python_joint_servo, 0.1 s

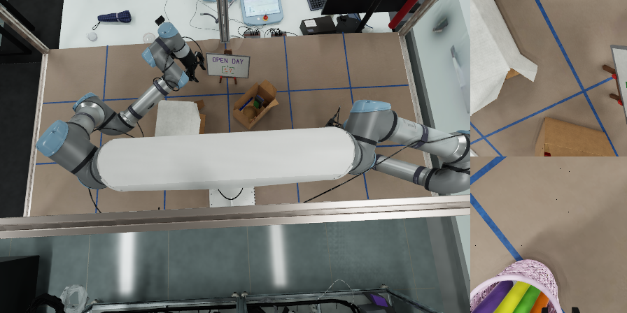R joints 29 -127 116 -39 110 17, 218 -604 89, 0 0 -100, 78 -63 0, 26. L joints -58 -138 -93 -79 -150 -110, 555 127 336, -20 -35 -92, 86 -50 0, 76. Camera -189 -24 1645, 22 0 -98, -6 -100 -1
right.servo_j([0.509, -2.210, 2.024, -0.677, 1.915, 0.291])
right.gripper.move(0.026)
left.servo_j([-1.010, -2.410, -1.621, -1.372, -2.611, -1.924])
left.gripper.move(0.076)

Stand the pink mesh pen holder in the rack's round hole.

right.gripper.move(0.023)
